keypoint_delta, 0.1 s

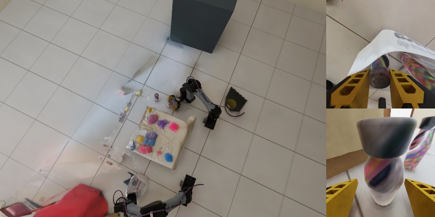R 85 1454 426, -88 23 -41, -41 1 91, 92. L -232 1376 -380, -3 100 0, -16 0 99, 32. Camera 1285, 1 97 25, 100 -1 0

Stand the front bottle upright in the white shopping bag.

R500500500502500495498500504 L500500500505500469495500531
